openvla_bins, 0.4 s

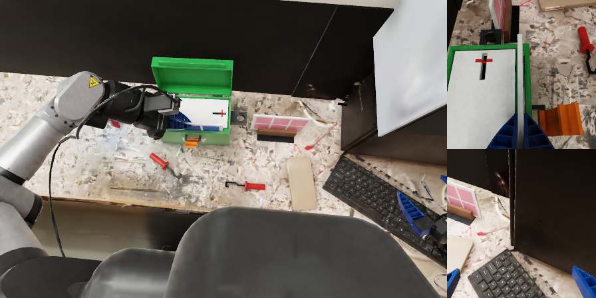R 440 89 645, -25 -59 77, 94 -32 6, 102. L -101 -68 800, 74 21 64, -5 97 -26, 5. Camera 914, 0 -26 -97

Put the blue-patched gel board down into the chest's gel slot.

128 128 128 128 128 128 255 127 129 134 128 128 128 0
